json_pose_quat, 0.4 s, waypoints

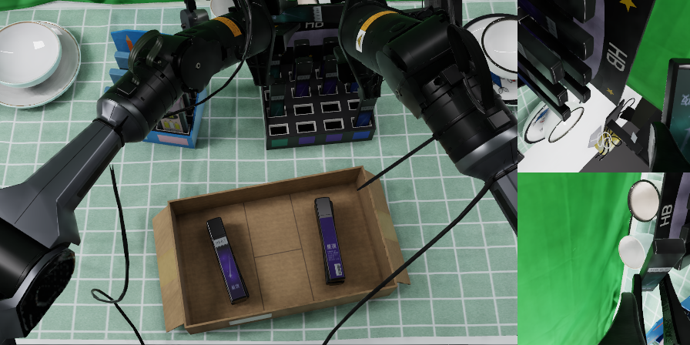R 433 -90 301, 71 21 -68, -66 -15 -74, 60. L 499 -26 229, 66 -57 -48, 66 15 74, 22. Camera 4 -2 851, 39 2 -92, 1 -100 -1
{"right": {"position": [0.433, -0.090, 0.301], "rotation": [0.327, -0.721, 0.564, -0.234], "gripper": 0.060}, "left": {"position": [0.499, -0.026, 0.229], "rotation": [0.505, 0.649, 0.564, 0.073], "gripper": 0.022}}

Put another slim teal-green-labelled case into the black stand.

{"left": {"position": [0.498, -0.028, 0.235], "rotation": [0.514, 0.644, 0.562, 0.072], "gripper": 0.000}}
